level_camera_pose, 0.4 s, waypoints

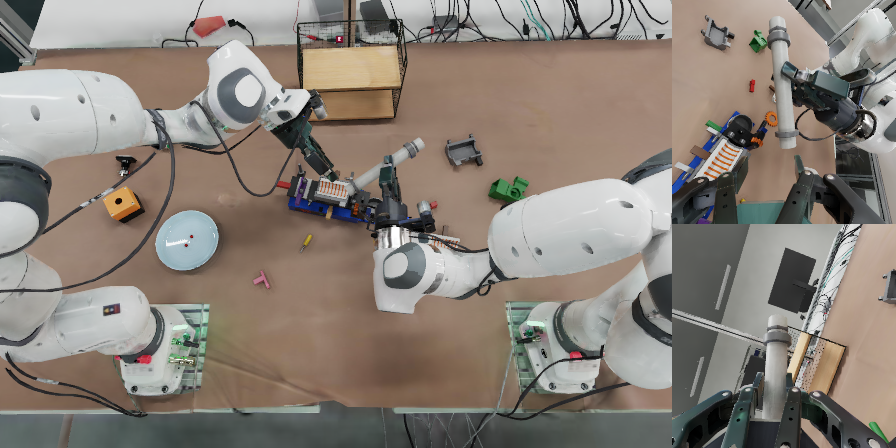R 113 792 429, 3 5 100, 33 94 -6, 28. L -29 797 412, 59 71 -39, 19 -59 -78, 56. Camera 1055, -2 94 33, 100 2 0
R528698357503505600533594494028 L493699353559571461519441422056

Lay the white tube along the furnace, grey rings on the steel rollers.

R519702357500497600540591503000 L493699353559570461519440422056
